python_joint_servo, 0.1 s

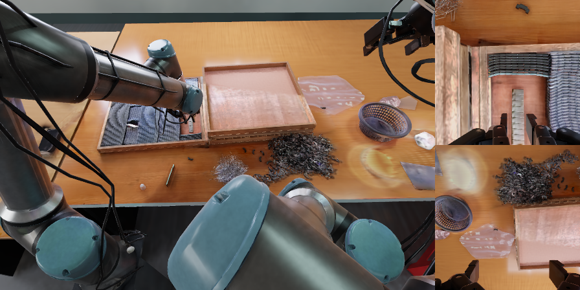R joints 45 -127 111 -95 -71 -41, 373 -369 424, 49 -1 -87, -1 100 -2, 87. L joints 61 -71 115 -140 -98 -36, 520 127 38, 1 -17 -99, -11 98 -17, 27. Camera -119 1 728, 60 2 -80, 1 -100 -1
right.servo_j([0.790, -2.218, 1.930, -1.666, -1.235, -0.723])
right.gripper.move(0.087)
left.servo_j([1.062, -1.233, 2.012, -2.443, -1.716, -0.622])
left.gripper.move(0.027)

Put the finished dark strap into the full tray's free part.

left.servo_j([1.031, -1.394, 2.031, -2.295, -1.694, -0.611])
left.gripper.move(0.022)
